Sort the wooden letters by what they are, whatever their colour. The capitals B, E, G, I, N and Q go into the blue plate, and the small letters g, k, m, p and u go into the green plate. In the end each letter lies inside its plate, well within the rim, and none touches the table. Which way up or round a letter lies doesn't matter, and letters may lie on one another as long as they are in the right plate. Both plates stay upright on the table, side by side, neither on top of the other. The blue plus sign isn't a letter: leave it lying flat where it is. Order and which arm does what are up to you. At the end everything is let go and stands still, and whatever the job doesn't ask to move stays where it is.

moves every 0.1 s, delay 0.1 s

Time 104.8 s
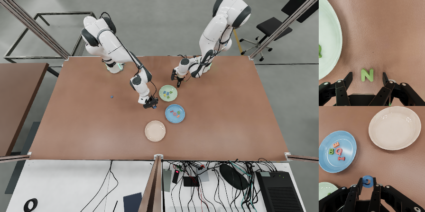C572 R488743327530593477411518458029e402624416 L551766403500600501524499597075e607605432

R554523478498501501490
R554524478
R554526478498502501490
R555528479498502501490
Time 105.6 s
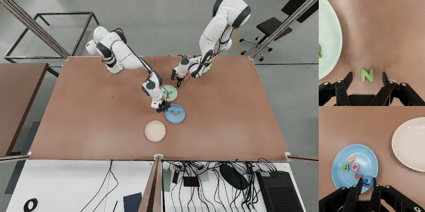C572 R516745318533591475412521458029e415643410 L551766403500600501524499597075e607605432

R532537487498502503490
R527534490498502503490
R521529492498502503490
R515529495498502503490
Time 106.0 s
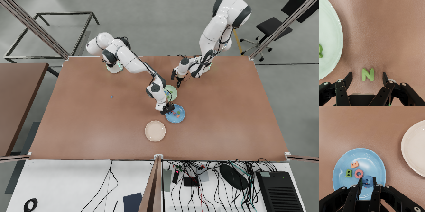C572 R523750314534590475412521458029e420653408 L551766403500600500524500597075e607605432

R510530498498502503490 L502500501
R507531500498502504490 L502500502
R506532501498502504490 L502500502
R506532501498502504490 L501500501
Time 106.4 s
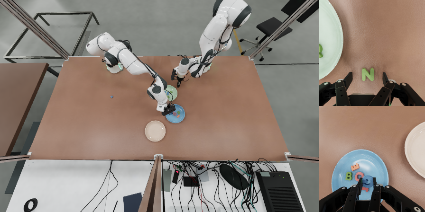C572 R525752313535590474412521457029e421658407 L551766403500600500525500597075e607605433

R506531501499502503490
R505528501499502503490
R505525501498502503490
R504523501498502503490
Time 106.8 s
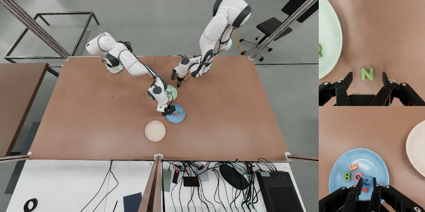C572 R526755313534590474412521457029e421660407 L551766403500600500525500597075e607605433

R504522502498502503490
R504522502498502503490
R504520502499502503490
R504516501
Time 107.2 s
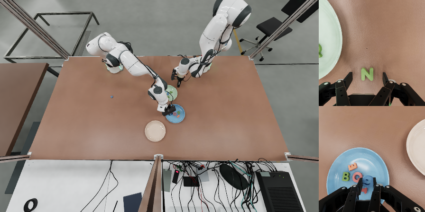C572 R526757313533591473411519458029e422662407 L551766403500600500525500597075e607605433

R503510499
R500503498
R498498498
R497496499
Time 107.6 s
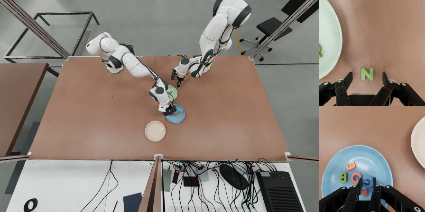C572 R528761313531591472411518459029e423666407 L551766403500600500525500597075e607605433

R498497501
R498498502
R497499502
R498499502
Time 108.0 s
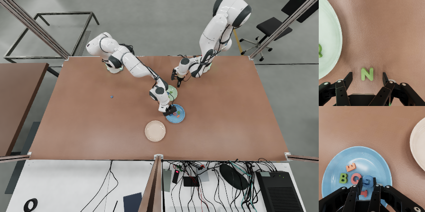C572 R527760313531591472411518459029e423666407 L551766403500600500525500597075e607605433

R498499502
R498499502
R498499503
R498500503
R498500503
R499501503
R499501502
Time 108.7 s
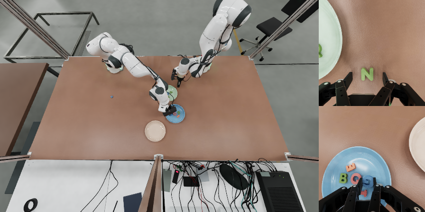C572 R527760313531591472411518459029e423666407 L551766403500600500525500597075e607605433

hold
hold
hold
hold
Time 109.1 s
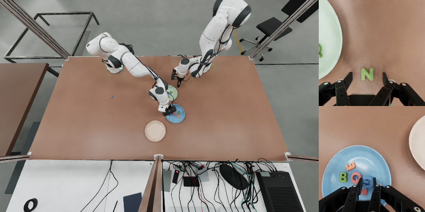C572 R527760313531591473410518459029e423665407 L551766403500600500525500597075e607605433

R501495499499499499540 L499501500500500500460
R501490500499499499540 L499501500500500501460
R500482500500499500540 L499501500500500501460
R500476500500499500536 L499501500500500501460
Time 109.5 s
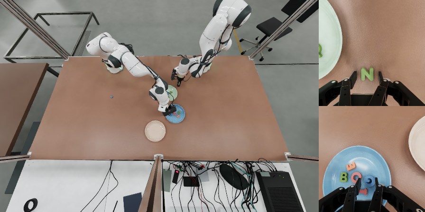C572 R527759313531591473411518459043e423664407 L551766403500600500525500597048e607605433

R496469501501499501525 L499501500500500501461
R493465502502499502512 L499501500500500501467
R485461504503499504500 L500501500500500500473
R479459506503499505500 L500501500500500500473
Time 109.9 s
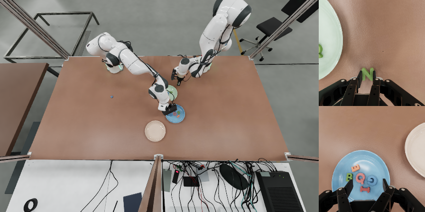C572 R526750313531591473410518459074e422659408 L551766403500600500525500597028e607605433

R481469506503499504500 L500501500500500500473
R474473509503499504500 L500496500
R468476510504499504500 L500490500
R472484509503498504500 L501489500
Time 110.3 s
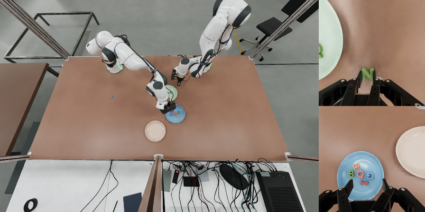C572 R521739314527593476409516461074e419649409 L551766403500600500525500597029e607604433

R467483510503498504500 L502476499
R463483511504498505500 L504465498
R469487510503498504500 L506466498
R468488510503498504500 L506465486497501497490
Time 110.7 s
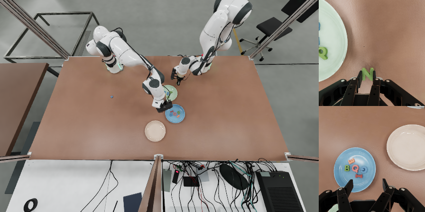C572 R512734316524595479409514462074e414640411 L549761403497600503524498597029e608603438

R467489510503498504500 L505466476497500497490
R467491510504498504500 L501468469
R465491509504498504500 L496474462
R464491508504498504500 L492479457
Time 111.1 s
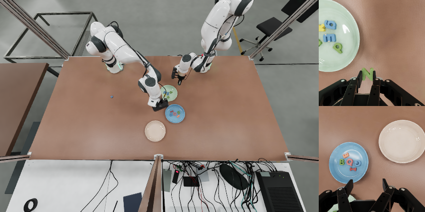C572 R502731319520596482408512462074e410632413 L550752396499600498525502597029e611600448

R464492508503498504500 L490485455
R465493508503498504500 L489491453
R465494509503498504500 L487497453503501500490
R465494508503498503500 L485502453504501500490
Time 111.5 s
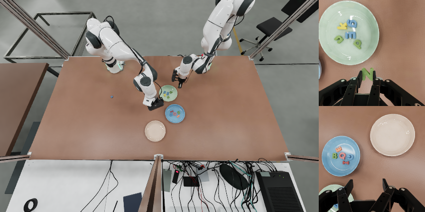C572 R491729322515598486408509462074e405626415 L550746383500600496524504597029e612600446

R464494507503498503500 L484505453505501500490
R463493506503498503500 L484507452505501500490
R464493506503498504500 L484508451505501500490
R465493506503498504500 L484509450504500499490
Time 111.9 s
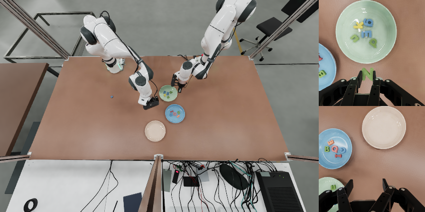C572 R480728325511599490408507462074e400621418 L547745369499600496524504597029e612603436

R465493505503498503500 L484509449504500499490
R465493504503499503500 L485510450504500499490
R464493503503499503500 L485512450504500499490
R464492503502499503500 L485514450504500499490
